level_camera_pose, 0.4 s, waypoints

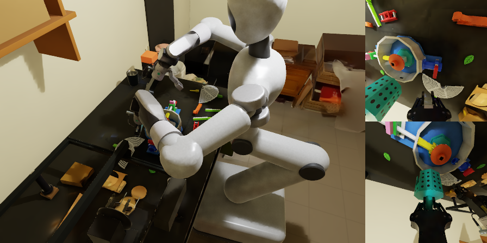R -194 761 968, -49 87 -8, 18 1 -98, 22. L -219 857 815, -20 93 31, -19 27 -94, 22. Camera 976, 0 69 72, 100 0 0
R452690492451587492518501402022 L445714454480593531481527406022

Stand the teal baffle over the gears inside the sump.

R469684486451586488522500403000 L445714454480593531481527406024
